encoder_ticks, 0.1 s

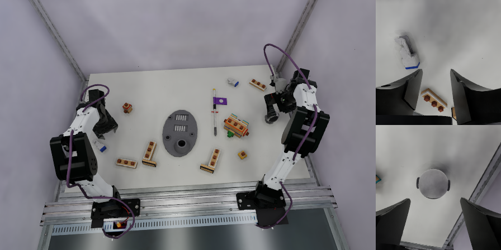R joints -24 111 90 -53 -14 -37, 382 -449 89, 34 12 -93, 27 -96 -2, 94. L joints 6 97 69 -46 -12 -28, 328 361 69, 24 23 -94, 59 -80 -4, 51. Camera -179 4 974, 50 -2 -86, -6 -100 -1
1773,3306,3075,1446,1889,1624,94,2113,3146,2828,1527,1910,1728,51

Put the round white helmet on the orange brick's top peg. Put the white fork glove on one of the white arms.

1773,3306,3075,1446,1889,1624,94,2163,3115,2809,1489,1946,1711,52
